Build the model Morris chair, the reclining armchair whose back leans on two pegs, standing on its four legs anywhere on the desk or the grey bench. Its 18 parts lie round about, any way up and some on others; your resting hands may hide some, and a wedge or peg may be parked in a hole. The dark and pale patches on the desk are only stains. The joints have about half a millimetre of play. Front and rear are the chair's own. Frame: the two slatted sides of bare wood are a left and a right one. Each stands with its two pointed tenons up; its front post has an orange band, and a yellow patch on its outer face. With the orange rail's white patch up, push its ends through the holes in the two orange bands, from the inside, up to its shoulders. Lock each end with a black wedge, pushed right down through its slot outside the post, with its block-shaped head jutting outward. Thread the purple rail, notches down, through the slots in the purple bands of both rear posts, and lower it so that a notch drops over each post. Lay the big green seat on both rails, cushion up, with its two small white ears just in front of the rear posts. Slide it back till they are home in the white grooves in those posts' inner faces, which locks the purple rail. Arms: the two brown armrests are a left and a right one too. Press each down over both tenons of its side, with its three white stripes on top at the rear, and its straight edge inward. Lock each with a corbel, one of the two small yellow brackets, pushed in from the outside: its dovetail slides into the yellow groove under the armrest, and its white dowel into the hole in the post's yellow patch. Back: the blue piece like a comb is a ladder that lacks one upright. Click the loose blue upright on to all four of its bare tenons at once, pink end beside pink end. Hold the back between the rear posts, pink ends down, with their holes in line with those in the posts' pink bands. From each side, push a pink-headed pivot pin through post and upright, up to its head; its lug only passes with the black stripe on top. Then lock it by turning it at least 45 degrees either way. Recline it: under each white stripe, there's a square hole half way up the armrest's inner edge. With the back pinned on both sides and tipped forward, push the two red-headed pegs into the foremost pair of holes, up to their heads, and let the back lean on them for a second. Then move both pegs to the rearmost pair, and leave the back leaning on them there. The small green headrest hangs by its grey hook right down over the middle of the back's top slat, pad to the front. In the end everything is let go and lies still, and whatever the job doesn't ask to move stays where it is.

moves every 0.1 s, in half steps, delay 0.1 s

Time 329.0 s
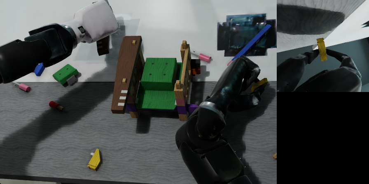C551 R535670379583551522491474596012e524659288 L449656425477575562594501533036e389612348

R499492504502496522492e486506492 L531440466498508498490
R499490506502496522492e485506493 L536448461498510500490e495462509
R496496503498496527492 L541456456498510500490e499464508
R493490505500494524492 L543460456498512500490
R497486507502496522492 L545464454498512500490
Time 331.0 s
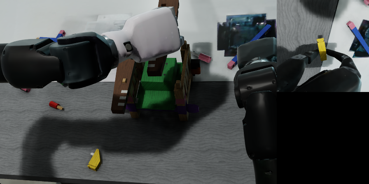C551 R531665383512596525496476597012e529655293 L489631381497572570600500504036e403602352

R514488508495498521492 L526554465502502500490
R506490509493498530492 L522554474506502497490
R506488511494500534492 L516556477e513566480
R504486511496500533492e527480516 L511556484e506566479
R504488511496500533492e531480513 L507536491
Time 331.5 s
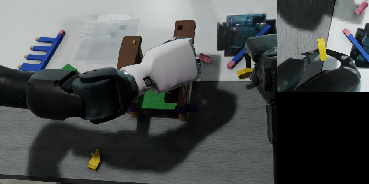C551 R530663385484597520499480598012e534652296 L495643375499569572600499502036e408613350

R512490510493502532492 L501516496
R508490509494502534492
R506488509496504535492
R502492510496504535492
R499494508494504536492e517486507 Le497518492
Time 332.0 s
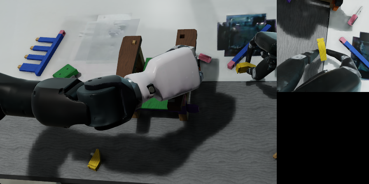C551 R531661387454588515506486599012e538648299 L495646374499570571600499502036e409617348

R497494509494504536492e519486505 Le497518492
R505496507496506533492 L500504498
R501494508496506535492
R500494510496506535492
R497494509496506535492
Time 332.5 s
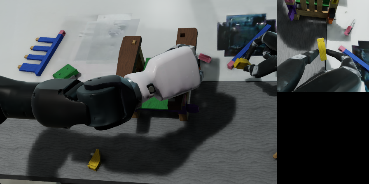C551 R530660388429569513513494599012e540646300 L496646374500570571600499502036e408619347

R497494509496506537492
R495496509496506537492e505496503
R495496507494506538492e504496501
R499500506494508534492
R501498508498510535492
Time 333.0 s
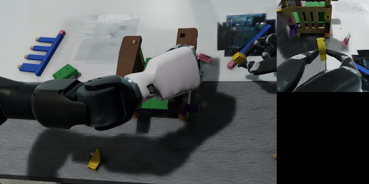C551 R530659389411543516519503598012e540645302 L496646374500570572600499502036e408619347

R499496508498510537492
R493498507498508537492
R491496508500508536492
R491496508500508536492
R491498508498510537492
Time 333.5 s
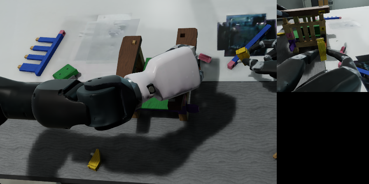C551 R531658391404513523525511596012e538646302 L496646374500570572600499502036e408619347

R491498508498510537492
R491500506500508535492e487508498
R491502506499508533492e487508496
R492508501498506525492
R492510499498506523492
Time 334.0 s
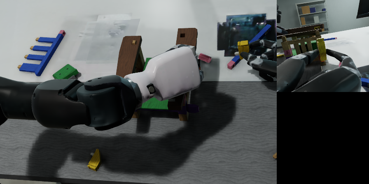C551 R530656392406485531528518594012e535647303 L496646374500570572600499502036e408619347

R494506501499504518492
R494506501498504514492
R496504501499502508492
R494502501
hold
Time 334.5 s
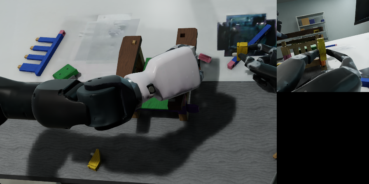C551 R530657392409474534528522593012e533648303 L496646374500570572600499502036e408619347

hold
hold
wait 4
L498502500500502500490
L496504501502504502490
L494506501502506502490
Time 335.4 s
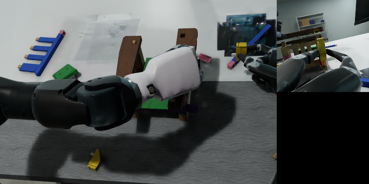C551 R529657393410474534528522593012e533648303 L496646374500570572600499501036e408619347

L494506501
L494508503
L498508502
L502508500500500498490
L504508497
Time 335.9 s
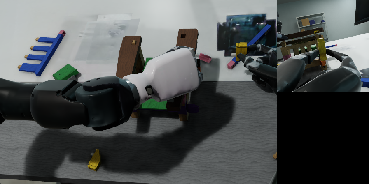C551 R529657393410474534528522593012e533648303 L495647374501569572600499499036e407620347

L500512498
L498514500498500498490
L498516498496502501490
L500516498
L502516498500500502490
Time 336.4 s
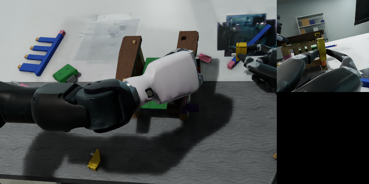C551 R529657393410474534528522593012e532648303 L495649374502569572600498499036e407621346

L500518498
L498518498
L496514503494498499490
L498512500496500499490
L500512498
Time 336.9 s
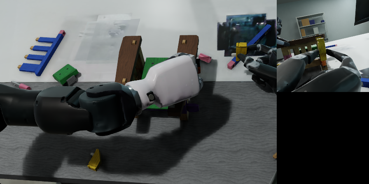C551 R529657393410474534528522593012e532648303 L495652374501570572600499499036e407622346

L499512496
L498510498
L498510498
L498510498
L498510498
L498510498
L498510498
L498508498
L500504500
L500498500500500500490
L500496500500500498521
L500498500500500500521
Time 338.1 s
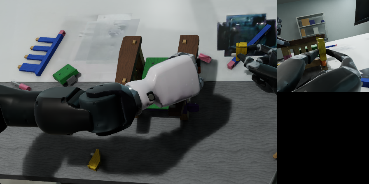C551 R529657393410474534528522593012e532648303 L496651374502570572600498499036e407623345

L500498500500500500516
L500498500500500500505
hold
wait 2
R472504505502500498492 L493474493502502500500
R447508511503500493492 L485450486
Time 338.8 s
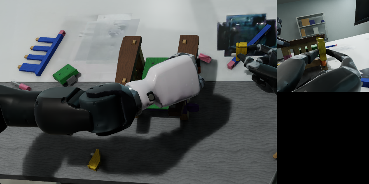C551 R529657393410474534529522593012e532648303 L495651374502570571600498499046e406622346

R429506512 L473442511504508499510
R425506511502496500493 L462442539506512499510
R448504507 L466462538504504501506
R464504504498498502493 L458472542504502501500
R470504505 L454478540502508502500
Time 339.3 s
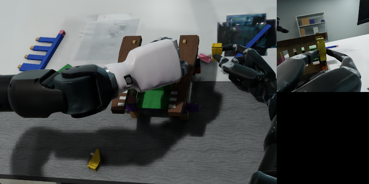C551 R516657395410473533529520594012e524650303 L489642377507569572600498493053e397615348

R470502505 L440478553502506502500
R478504500 L430486553502506502500
R489504498 L427498545500508500500
R498506498 L428508539498506500500
R500506498 L452506527
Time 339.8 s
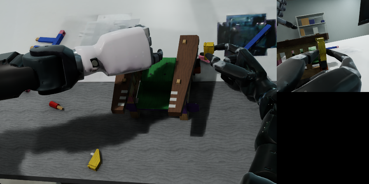C551 R513657396410473534529520594012e521651303 L476639386514569571598498483053e384608347

R500504500 L465516522498500502500
L473522519496504503500e483484497
L471522519e483482497
L471518521500502502500
L486502515
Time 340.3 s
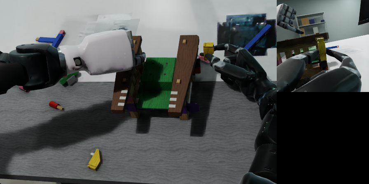C551 R512657396410473533529520594012e521651303 L468645390515571569598499480053e377606346

L492504514
L500510510
L504512511
L506512509e511492506
L505512507e511492506
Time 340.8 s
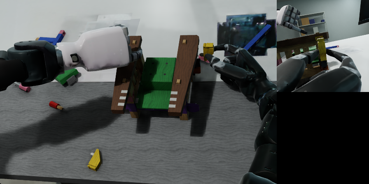C551 R512658396410474533529520594012e521651303 L467646393515570570598499480053e377606345

L504510510
L505500507
L505496503
L504494501
L504494501
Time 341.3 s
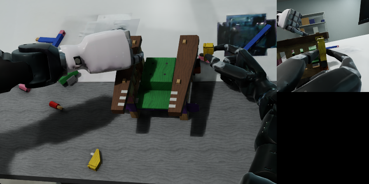C551 R512658396410474533529520594012e521651303 L467649394515571569598499480053e378606346

L504494501
L504496501
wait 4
R494498501 L499506506
R492496503 L500510510
R492496503502498500493 L500512510498500502500
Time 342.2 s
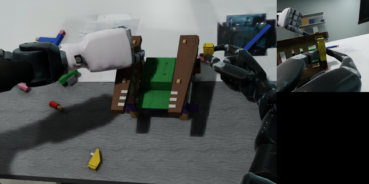C551 R512658396410474534529521593011e521651303 L468648395515570570598498480053e379606346

R490496502 L501514508
R490496502 L501516508
R492494501 L501512506
R492494501 L499514506
R496494501 L499514506
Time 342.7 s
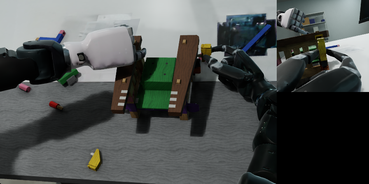C551 R511658396409474533528521594011e520651303 L468650398515570569598498480053e380606347

R496496501 L499512504500500502460
L500508500500500502460
L499508496498502500464
L499506496498502500464
L499506496498500500464
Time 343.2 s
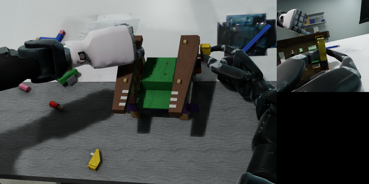C551 R510658397409474533528521594011e520651303 L468650399515570570598498480041e381607347

L499506496
L499506496
L499506496
L499506496
L500504498
L500504498e502492502
L500504498
L498504498
L498504498
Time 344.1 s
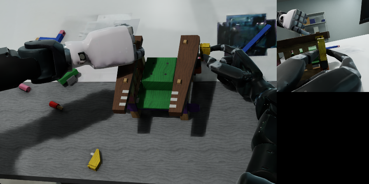C551 R510658397409474533528520594011e520651303 L468651399516570570598498480041e381606347

L498504498
R502494502504498501493
R504488501506498501493
R502492502
R502496502
R498498502
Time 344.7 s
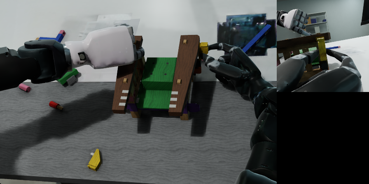C551 R509657397409473531527518595011e520650304 L468651399515570570598498480041e381606347

R496498501
R494496501
R494498501
R494500501
hold
hold
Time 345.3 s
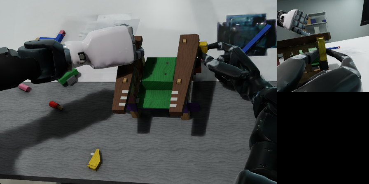C551 R509657397409473532528518594011e520650304 L468651399515570570598498480041e381606347

hold
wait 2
R500500500500498498493
R502500500501498496493
R502500500
R498500500501498496493
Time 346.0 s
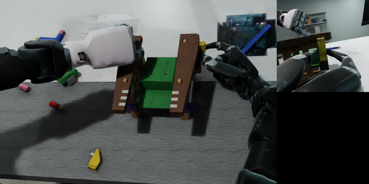C551 R508656397409473531527517595011e519650304 L468651399515570570598498480041e381606347

R496500501499496496493
R494500501499494494493
R494500501500496498493
R492498501503496504493
R490502500501500504493
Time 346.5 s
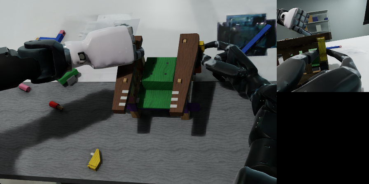C551 R507656398408475529525516595011e520649305 L468651399515570570598498480041e381606347

R487508498498502502493
R486508498
R481508497
R477506498498496498493
R475506496
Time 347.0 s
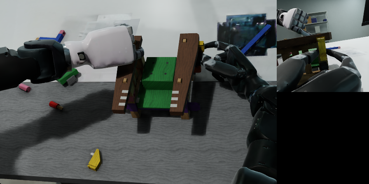C551 R507656398408474531527516595011e519649305 L468651399515570570598498480041e381606347

R473506497
R475506496
R475506496498494498493
R477508496498494498493 L504502499
R477506496498494498493 L504502497
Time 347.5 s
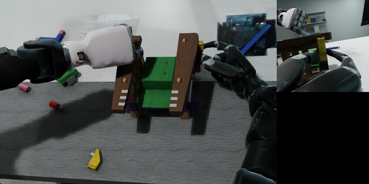C551 R507656398409474531528516595011e519650305 L468651399515570570598498481041e381606347

R477506496 L504502497
R477506496 L504502497
R477506496 L504502497
R477506496 L504502497
R483504497 L504502499
R489504498500496500493 L504502499
R496502499 L504502497
R500500498500498500493 L504502497
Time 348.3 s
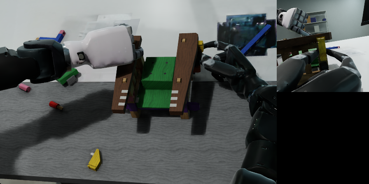C551 R507656398408474531528516595011e519650305 L468651399515570570598498481041e381606347

R504498499 L504502497
R504500499 L504502497
R504502499 L504502497
R502502500 L504502497
L504502497
R500504500 L504502497
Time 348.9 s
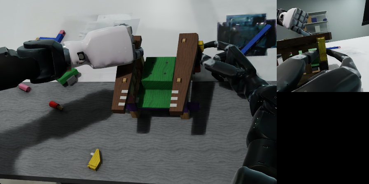C551 R507657398408474530527516595011e519649305 L468651399515570570598498481041e381606347

L504502497
L504502499
L504502497
L504502497
L504502497
L504502497
L504502497
L504502497
R498502498 L504502497
R494506499498502502493 L504502497
R492506499 L504502497
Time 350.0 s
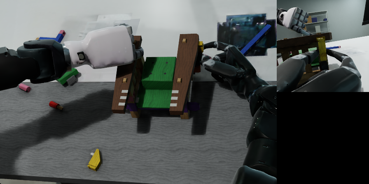C551 R507657398408474530526516595011e519649305 L468651399515570570598498481041e381606347

R491506497
R486504500498498500493
R482502501498496498493 L504502497
R486504500 L504502497
R486500500498498502493 L504502497
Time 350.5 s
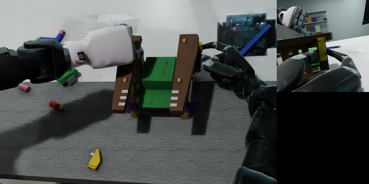C551 R506657398408475530527516595011e519649305 L468651399515570570598498481041e381606347

R484498499501498504493 L504502497
R484504499 L504502497
R483510497498500500493 L504502499
R484506499
R482504499 L504502497
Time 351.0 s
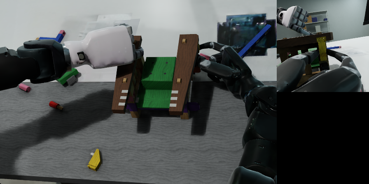C551 R505657398408474530527516595011e518649305 L468651399515570570598498481041e381606347

R484506499 L504502497
R484506499
R484506499
R484506499 L504502497
R483506497
R484504499 L504502497
R486506498 L504502497
